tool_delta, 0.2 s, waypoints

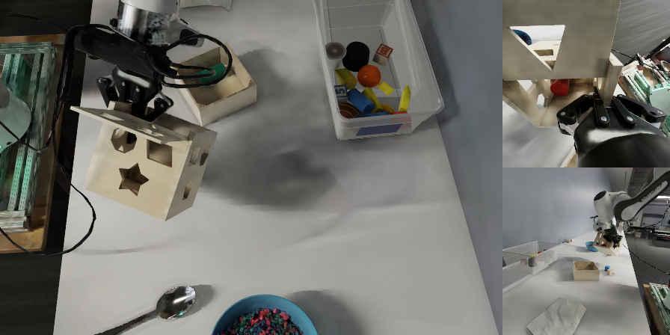R -210 683 407, -27 79 -55, -92 -3 39, 11. Camera 842, 0 89 45, 100 0 0

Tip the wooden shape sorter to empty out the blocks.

R466441465493472513489
